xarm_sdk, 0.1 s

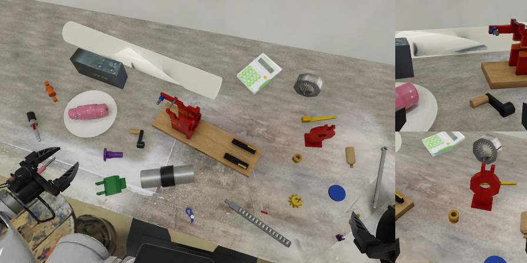R 261 -413 302, 76 31 -58, 38 -92 1, 89. L 255 414 173, 89 -37 -27, -38 -92 2, 90. Camera 105 -29 965, 38 9 -92, 23 -97 0
right.set_servo_cartesian([261.1, -413.4, 301.7, 179.3, -54.9, 22.9])
right.set_gripper_position(845)
left.set_servo_cartesian([255.3, 413.5, 172.7, 176.6, -74.2, -19.3])
left.set_gripper_position(850)

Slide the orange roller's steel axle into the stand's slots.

left.set_servo_cartesian([260.5, 416.9, 169.1, 175.9, -73.8, -17.7])
